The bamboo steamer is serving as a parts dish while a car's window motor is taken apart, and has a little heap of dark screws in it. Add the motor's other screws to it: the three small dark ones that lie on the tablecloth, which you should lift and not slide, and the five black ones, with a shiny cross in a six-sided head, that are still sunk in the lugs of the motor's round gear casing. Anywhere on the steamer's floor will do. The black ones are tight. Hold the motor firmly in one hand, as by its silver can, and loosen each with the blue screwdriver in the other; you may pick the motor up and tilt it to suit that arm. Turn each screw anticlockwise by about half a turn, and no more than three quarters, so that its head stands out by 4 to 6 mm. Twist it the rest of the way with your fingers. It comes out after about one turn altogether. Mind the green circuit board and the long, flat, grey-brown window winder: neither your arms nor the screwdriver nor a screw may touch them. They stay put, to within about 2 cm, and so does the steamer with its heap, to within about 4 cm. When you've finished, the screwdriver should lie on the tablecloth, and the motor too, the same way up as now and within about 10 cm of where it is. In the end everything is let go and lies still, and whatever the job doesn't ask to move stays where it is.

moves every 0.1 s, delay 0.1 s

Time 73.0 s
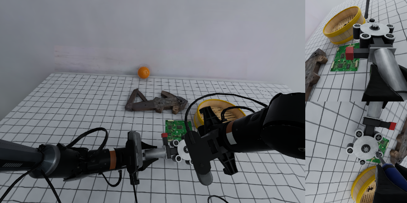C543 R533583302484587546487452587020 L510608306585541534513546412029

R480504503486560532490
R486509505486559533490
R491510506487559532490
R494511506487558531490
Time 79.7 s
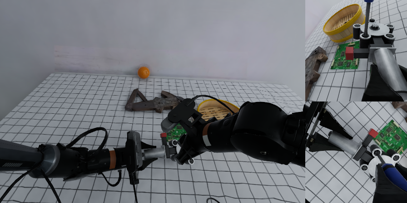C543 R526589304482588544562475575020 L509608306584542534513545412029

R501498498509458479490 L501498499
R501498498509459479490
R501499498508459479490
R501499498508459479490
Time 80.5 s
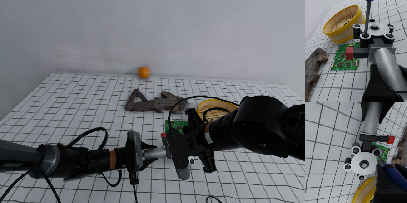C543 R526588304481588544460452578020 L510608306584541534513546412029

R500500498509458478490
R500500498509458478490
R501500499510458478490
R501500499510457478490
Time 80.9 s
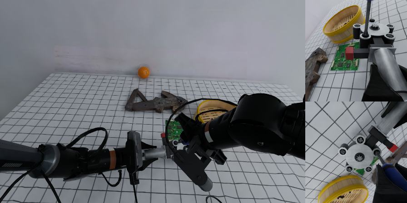C543 R527588304480588544420460545020 L510608306584541534513546412029

R501500499510457477490
R501500499510458477490
R501500499506472484490
R501500499503485492490
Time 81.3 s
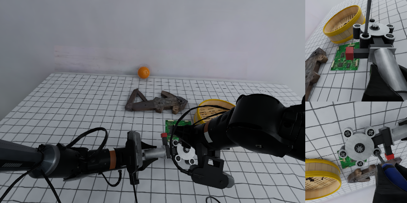C543 R527588304481588544402478500020 L510608306585541534513546412029

R502496497500495497490
R503493495
R503489493499501500490
R504486492499504501490
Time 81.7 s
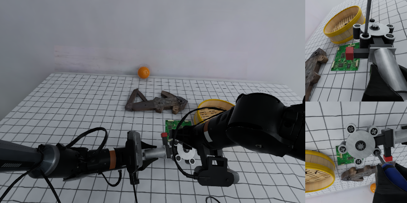C543 R527587304481588543402481496020 L510607306585540534513546412029

R503488493499503501490 L499502501
R502490494 L498503501
R502492495 L497505502
R502493496 L497505502
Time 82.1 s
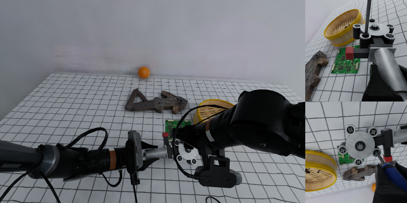C543 R527586303482588543402481498020 L510606305586539533513546412029

R501493496 L497505502
R501493496 L498504502
R501494497 L498504501
R501497498 L499504501
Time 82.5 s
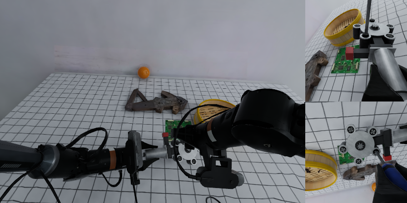C543 R528584302482588543402481498020 L510607305585540534513546412029

R500499499 L499503501
hold
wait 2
R501502493495522511490
R502503486490543521490
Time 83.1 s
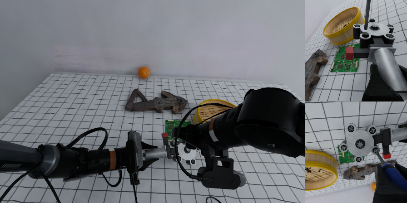C543 R528584301481588544403478503020 L510607305585540533513546412029

R504508479487558529490
R505513475485563531490
R505515477485564531490
R502513481486565533490
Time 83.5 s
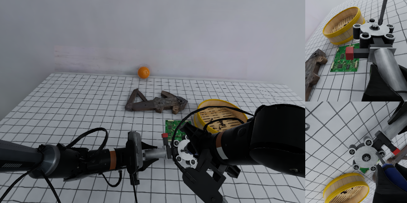C543 R530587293483588544439456566020 L510607305585541533513546412029

R498511492486564534490
R496511500487564534490
R495509504487564534490
R495507505487564534490
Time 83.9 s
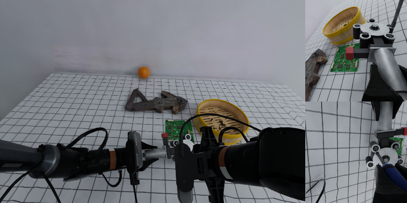C543 R530590291484589543518459590020 L510607305585541534513546412029

R497504505487564533490
R497502504488563533490
R498501503488563533490
R498501503488563533490
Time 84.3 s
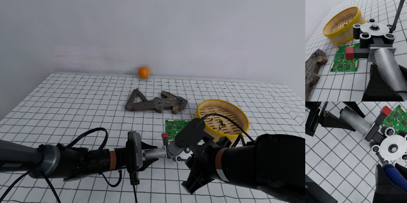C543 R530591291484589543585490552020 L510607305585541534513546412029

R498500504488563533490
R498500504488563532490
R498500503493542521490
R498501503497520510490
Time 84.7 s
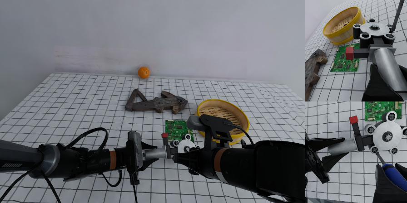C543 R529591291483588543595526484020 L510607305585541534513546412029

R499502504501505502490
R500502504
R500502504
R500502503
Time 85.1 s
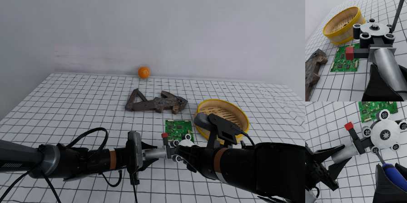C543 R529590292483588544593529479020 L510607305585541534513546412029

R499502502
R499503501
R499503501
R499502501
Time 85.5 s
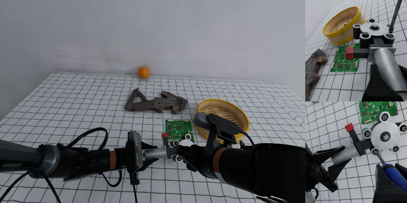C543 R529591292483588545594528480020 L510607305585541534513546412029

hold
hold
hold
hold
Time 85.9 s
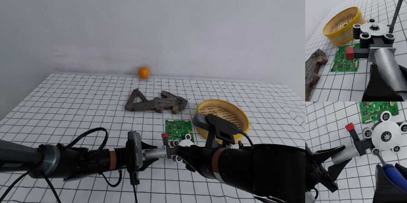C543 R529591292483588545594528480020 L510607305585541534513546412029

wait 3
R501502501499499500490
R501504502
R500504501
R500503500
hold
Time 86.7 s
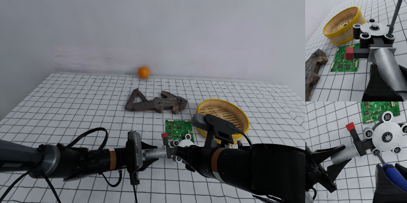C543 R529592293483588545595528483020 L510607305585541534513546412029

hold
hold
R501502500
R500503500
R500503501
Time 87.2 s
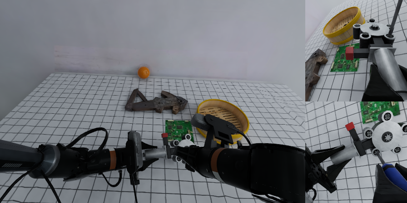C543 R529592293483588544594528482020 L510607305585541534513546412029

R499503501
R500502501
hold
hold
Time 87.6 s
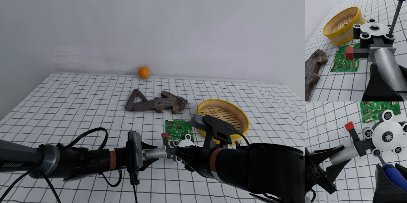C543 R529593293483588544594528482020 L510607305585541534513546412029

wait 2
R499501501501495498490
R499502501502489495490
R499503501500496498490
R499502501498505503490
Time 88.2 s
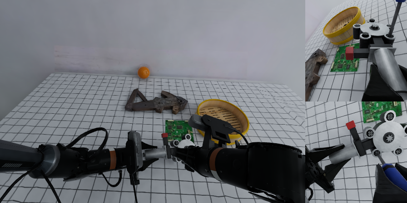C543 R529594293482588544596525488020 L510607305585541534513546412029

R500501501498507504490
R500500500499505503490
hold
hold
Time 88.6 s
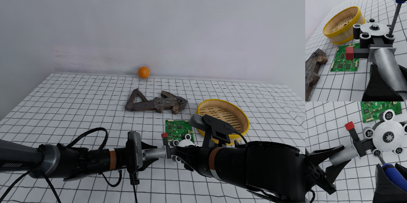C543 R529594293482588543594528482020 L510608306585541534513546412029

hold
R500501501502492496490
R500501501504483491490
R500500501507471486490
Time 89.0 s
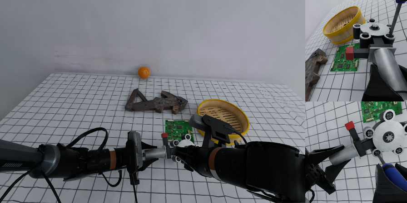C543 R528594294482588544596525489020 L510608306585541534513546412029

R500499500508465482490
R500499500509461481490
R500499499509459480490
R500499499510458479490
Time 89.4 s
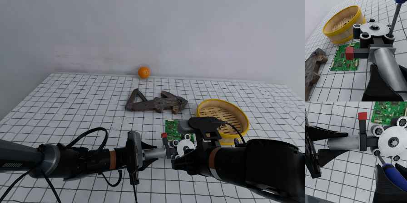C543 R528594294482588543595505529020 L510608306585541534513546412029

R500498499510457479490 L501498499
R501498498510458479490 L501498500
R501498498510458479490 L501498499
R501497498510458479490 L501498499
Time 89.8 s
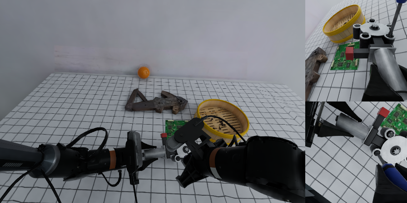C543 R528594294482588544570481568020 L509608306584542534513545412029

R501497498509458478490 L501498499
R501497498509458479490 L501498499
R501497498509459479490 L501498499
R501498498509460479490
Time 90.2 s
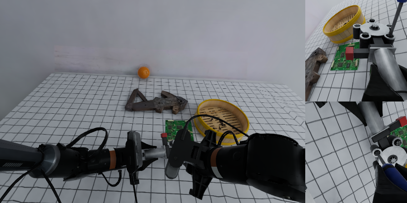C543 R528594293481588544524460589020 L510608306585541534513546412029

R501498498508460479490
R501499499508460479490
R501499499508460479490
R501499499508460480490
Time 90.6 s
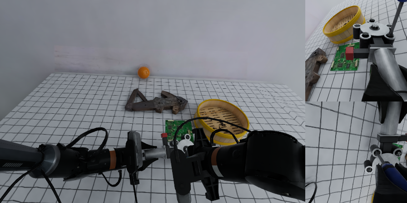C543 R528594293481588544473452584020 L510608306585541534513546412029

R501499499509460480490
R500499499509460479490
R500499499509460479490
R501499499509460478490
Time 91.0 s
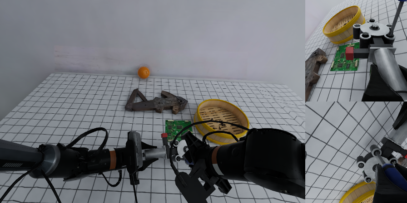C543 R528594293481588543430456557020 L510608306585541534513546412029

R501499499510459478490
R501499499510459478490
R502499499510459478490
R502499499509459478490
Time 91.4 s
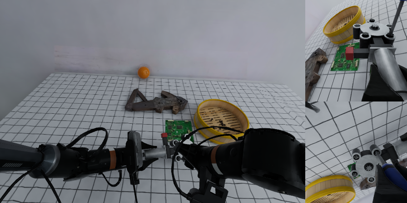C543 R528593293480588544405472514020 L510608306585541534513546412029

R502500499509459478490
R501500499506472484490
R501499499503486491490
R502496497501496496490
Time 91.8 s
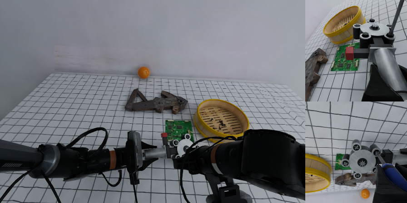C543 R529593293480588543403489478020 L510608306585541534513546412029

R502493496
R503489494500501499490
R504485492499503501490
R503487493499503501490 L499502501
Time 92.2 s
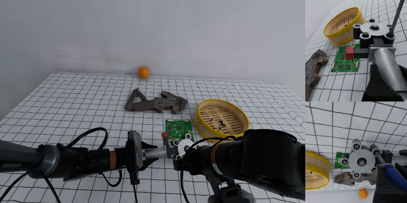C543 R529592292482588543403490478020 L510607305585540534513546412029

R502490495 L498503501
R501493497 L498503501
R501494497 L499503501
R501494497 L499503500
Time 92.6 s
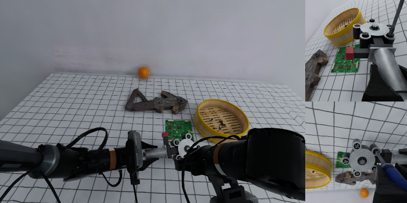C543 R529591292482588543403490479020 L510607305585540534513546412029

R501494497 L499502500
R500495497 L499502500
R500497498 L499502500
L500502500
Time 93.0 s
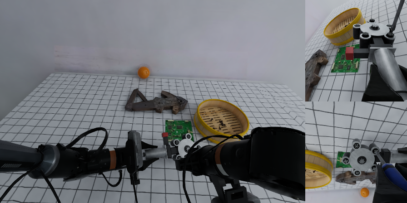C543 R529589291482588543403489480020 L510607305585540534513546412029

L500502500
hold
hold
hold
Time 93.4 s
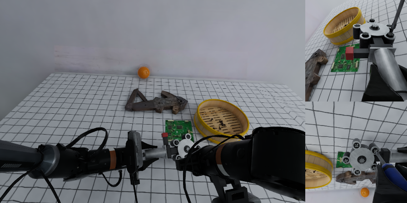C543 R529589291482588543403489480020 L510607306585540534513546412029

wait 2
R511496500494519511490
R523492499489538522490
R533497501484553528490 L500500499500498500490
R537507504481558530490 L500500498
R535512505479559530490 L500500497500496500490
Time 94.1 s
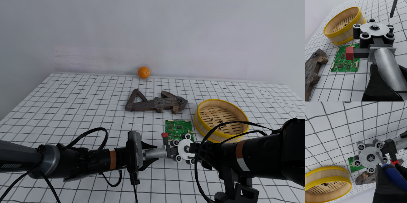C543 R539587291479589541412464531020 L510607306585541535514546412029

R529511506480558530490 L500500496500495500490
R514510507480559531490 L500499494500494500490
R502511507480559530490 L500497495500493499490
R496510506480560530490 L500497495500493499490
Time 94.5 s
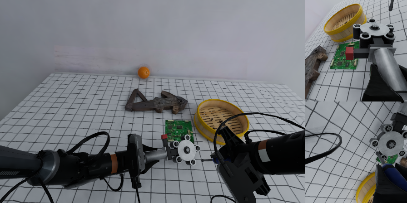C543 R546591292475590536467457584020 L510608304582542539518545413029

R496508506479561529490 L500496495500492499490
R497505505479562528490 L500496495500492499490
R499503504480562527490 L500497495500493500490
R499502504480563526490 L500497495500493500490
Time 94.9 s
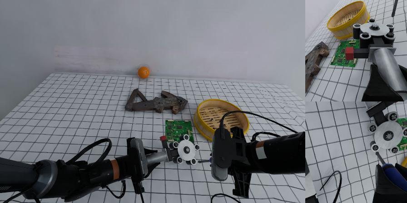C543 R545592292472590534541479589020 L510608302579542545525545414029

R500501504480563525490 L501496495500493499490
R499501504480563525490 L501496495500494499490
R500501504481563525490 L501496496500494499490
R500501504481562525490 L501496497500495499490
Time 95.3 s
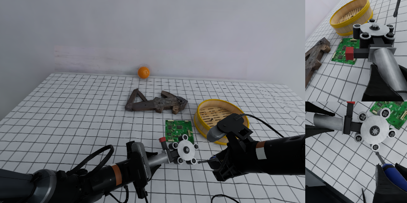C543 R545592292472590533591515538020 L511608301575543550531544416029

R500501505482562524490 L500496497500496499490
R500501505482561524490 L500496497
R501501505482562524490 L500496497501498500490
R501501505481561523490 L501496498
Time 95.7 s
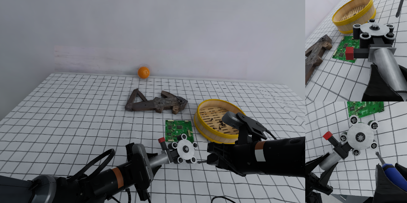C543 R545592292471590533584540464020 L511608300573543553535543417029

R500501504481561523490 L500496498
R500500504488540515490 L501495499
R500501504494521507490 L501495498
R501502504499506501490 L501496498
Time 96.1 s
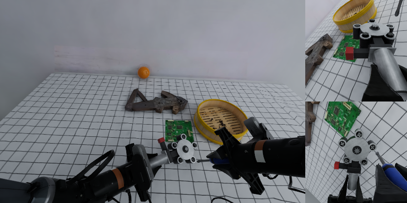C543 R545592292470589534544545422020 L511608300572543554535544417029

R501503503 L501498499
R501503503
R501503503
R501503503
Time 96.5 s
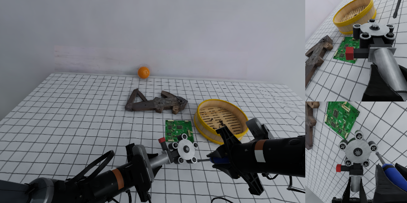C543 R545592293471589535543545422020 L511607300573543554535544417029

R500503502
R500502501
hold
hold
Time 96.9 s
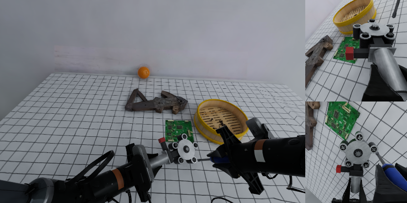C543 R545592293471589535543545422020 L511607300573543554535544417029

hold
hold
hold
hold
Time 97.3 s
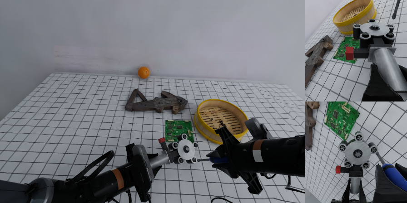C543 R545593293472589535544545422020 L511607300573543554535544417029

R498506503500499501490
R497512506501498502490
R497510505
R498505503
R499501501
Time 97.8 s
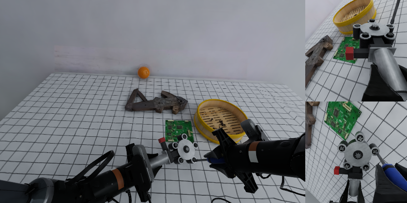C543 R545596294470589535546546424020 L511607300573543554535544417029

hold
R499500501
hold
R499501501
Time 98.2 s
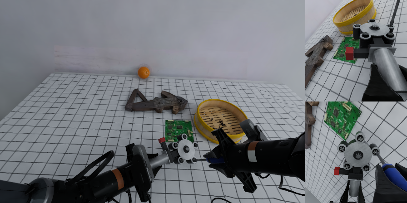C543 R544596294470589535545546424020 L511607300573543554535544417029

R499502501
R499503501
R499503501
R499502501
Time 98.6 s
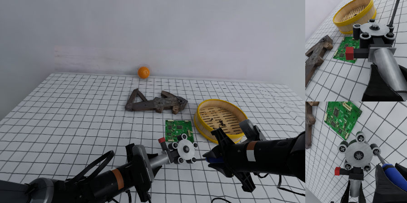C543 R544596295469588535545546423020 L511608300572543554535544418029

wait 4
R501499500
R502497500
R502498501
R502499501
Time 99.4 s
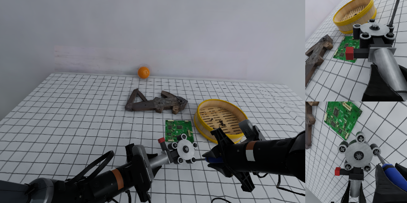C543 R544596295469588535544546423020 L510608300572543554535544418029

R501499501
R501500501
R501501501
R500501502
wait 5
R501497501
R502495500
R502496500
R501498500
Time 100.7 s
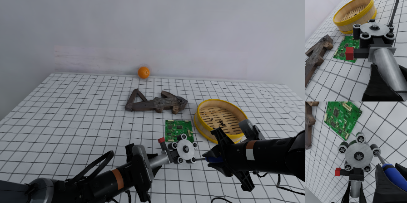C543 R544596295469588535544546423020 L510608300572543554535544418029

R501499500
R500500500
hold
R500501500
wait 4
R499501501502495497490
R498503501504490495490
R498503501502496498490
